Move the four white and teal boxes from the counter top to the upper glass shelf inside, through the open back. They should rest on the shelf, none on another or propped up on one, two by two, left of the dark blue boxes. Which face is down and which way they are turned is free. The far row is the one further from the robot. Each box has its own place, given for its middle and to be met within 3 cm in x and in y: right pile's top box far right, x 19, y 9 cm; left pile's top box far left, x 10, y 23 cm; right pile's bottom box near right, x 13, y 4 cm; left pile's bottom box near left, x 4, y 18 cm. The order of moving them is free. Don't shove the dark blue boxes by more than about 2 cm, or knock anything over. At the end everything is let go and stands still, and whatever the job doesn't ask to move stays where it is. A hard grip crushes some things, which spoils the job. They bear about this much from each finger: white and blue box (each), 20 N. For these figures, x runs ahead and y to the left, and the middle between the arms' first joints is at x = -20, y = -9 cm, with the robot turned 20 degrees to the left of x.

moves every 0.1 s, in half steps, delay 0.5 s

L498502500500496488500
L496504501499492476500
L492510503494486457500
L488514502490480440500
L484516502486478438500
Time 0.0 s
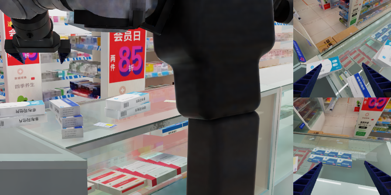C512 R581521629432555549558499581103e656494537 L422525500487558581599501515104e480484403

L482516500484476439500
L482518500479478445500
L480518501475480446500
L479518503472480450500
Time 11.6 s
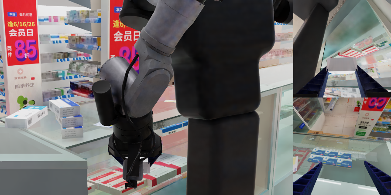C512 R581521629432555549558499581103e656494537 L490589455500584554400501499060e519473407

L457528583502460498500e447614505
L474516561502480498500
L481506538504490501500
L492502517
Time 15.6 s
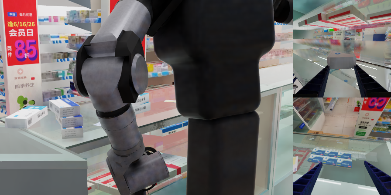C512 R581521629432555549558499581103e656494537 L483600504487527595401507484060e480522415

L489498509501494508500
L472500511501484510500
L458500511503478510500
L447502507501470506500
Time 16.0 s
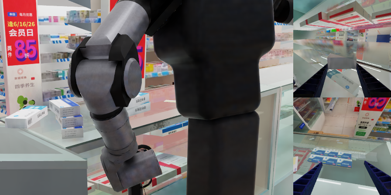C512 R581521629432555549558499581103e656494537 L483600510492528596401508489078e477524417

L439504502498466502500
L439504502498466500500
L437502506500466500500
L440504512500468498494
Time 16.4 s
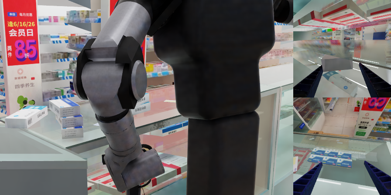C512 R581521629432555549558499581103e656494537 L479600511484527595402502482089e480525417

L441506517500470498494
L443504519500472500488
L447504521502476502488
L459502517502482500488e511520522
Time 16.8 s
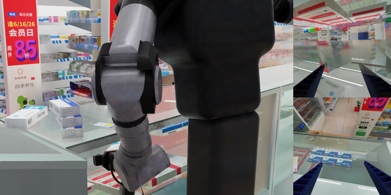C512 R581521629432555549558499581103e656494537 L469601512464527589407500463089e487528417

L472504511500488500488
L489500507500496500488
L496498503500498500489
L498498500500500500494
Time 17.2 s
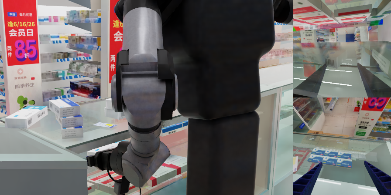C512 R581521629432555549558499581103e656494537 L456603515445528578418500442077e496532421

hold
hold
hold
hold
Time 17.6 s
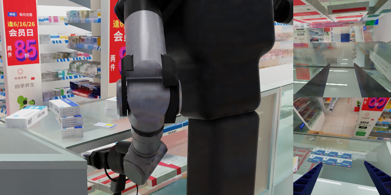C512 R581521629432555549558499581103e656494537 L451603517439527575422500437062e498535424

L509498489
L519496476
L547490446498506498500
L568482424498512498500
L585478406494520497500
L591472403494524497500
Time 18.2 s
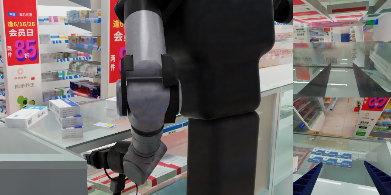C512 R581521629432555549558499581103e656494537 L451603517439527575423500437056e498534423

L592466399493530495500
L594462401491536495500
L587444408488544496507
L582428416489548494507
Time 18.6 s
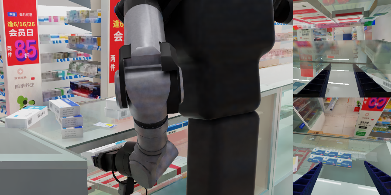C512 R581521629432555549558499581103e656494537 L462600505444528578419500442056e497526416

L554402439486554496510
L536386458484560498506
L499372492486560500507
L478370513486556500505
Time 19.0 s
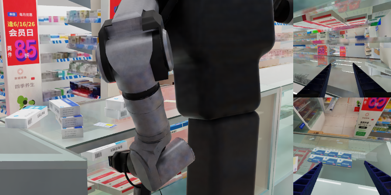C512 R581521629432555549558499581103e656494537 L480592485465534587407500463057e489509407

L460376541490554501506
L457386553490554499500
L456398577486558502505e399466854
L449404596481564508500e495418848
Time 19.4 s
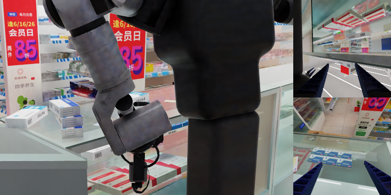C512 R581521629432555549558499581103e656494537 L490572473502544590400499503068e465484410

L449426626482564516500e578384811
L459450646483560520500e639376748
L489484648487548521507e650404665
L512512639492536517507
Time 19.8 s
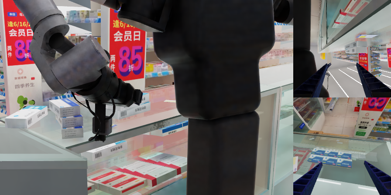C512 R581521629432555549558499581103e656494537 L482549480532550580407500537075e434464450

L532534625492522513511
L539542622494516513508e542452485
L540532592497510508508e518474486
L530522564501506506505
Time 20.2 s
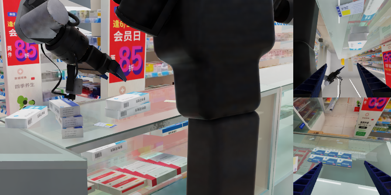C512 R581521629432555549558499581103e656494537 L475538504555563555428502569079e444448501

L514512530
L505504509e497498494
Le493498491
L499498504
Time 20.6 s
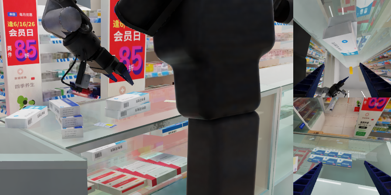C512 R581521629432555549558499581103e656494537 L480546528555572542438501579092e460437508

hold
hold
hold
hold
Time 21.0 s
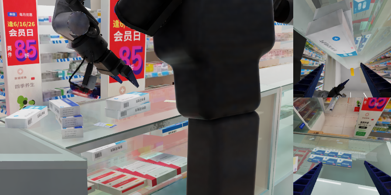C512 R581521629432555549558499581103e656494537 L483548534554573542439500579095e460436508

hold
L498510500498494500500
L498522500498486502500
L500542498493476505500e452510464
L502556498491470505500e434520451
L506554499494474503500
L509554493492480503500
L507552493490484503495e457540486
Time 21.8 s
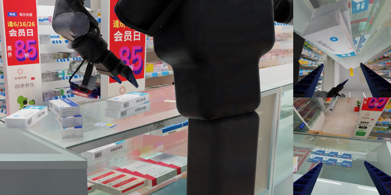C512 R581521629432555549558499581103e656494537 L482549535552573543437499578095e459437507

L507550495490488503495e458540484
L506532499494492501488
L506522497496494501488
L504510497498498502488e488512496
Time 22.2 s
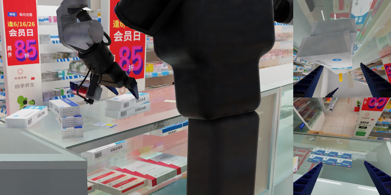C512 R581521629432555549558499581103e656494537 L481560535540578549423499564095e449441502

L507504495500500500488e488506486
L502500500500498498488
L502500498498500498488
L500500498500500500488
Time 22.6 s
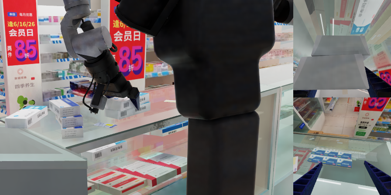C512 R581521629432555549558499581103e656494537 L481569535534581547418500558084e443448501

L500500500502500500488
L503500496500500500494
L500500498498500500494
L500500500500500500494
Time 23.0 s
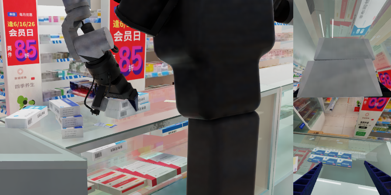C512 R581521629432555549558499581103e656494537 L482570535533582547418500557068e442449501

L500500502500500500504
hold
hold
hold
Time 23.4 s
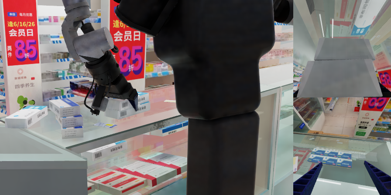C512 R581521629432555549558499581103e656494537 L482569534533582547418500557066e442449501

hold
hold
L500496500
L500490502
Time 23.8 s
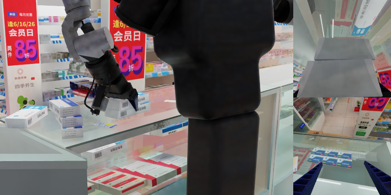C512 R581521629432555549558499581103e656494537 L482570534533582547418500557066e442449501

L491488521500506500500e488488466
L483488540500510500500e484492456
L467490568504512501500
L464494576504514501500
L462500574504514503500
L468504562502518502500
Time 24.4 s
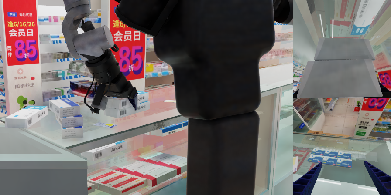C512 R581521629432555549558499581103e656494537 L481569535534582546418501558066e442448500

L479510536500512502500
L484516514e497516510
L498514502e483518492
L500508502
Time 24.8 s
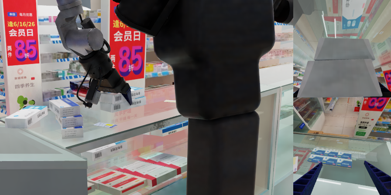C512 R581521629432555549558499581103e656494537 L476567547538581544424501565066e440448495

L500504500500502498524
L498502500500502500524
L498502498500500500515
hold
